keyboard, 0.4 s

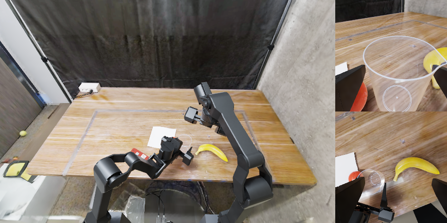R 169 550 444, 13 92 37, 89 6 -45, 86. L 83 724 464, 62 29 73, 77 0 -64, 86. Camera 790, 0 71 70, 100 1 0

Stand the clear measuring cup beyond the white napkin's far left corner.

L> a1 x14
